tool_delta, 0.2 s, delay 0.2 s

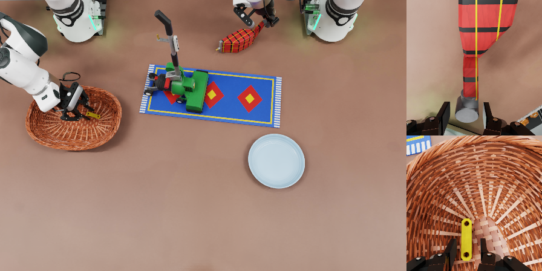R -453 1009 449, 37 93 -8, -31 4 -95, 35. L 242 939 816, 35 90 25, -55 -1 83, 45. Camera 1039, -2 94 33, 100 2 0

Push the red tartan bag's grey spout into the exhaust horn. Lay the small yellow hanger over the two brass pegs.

R502496503500502501499 L497501504500501497501
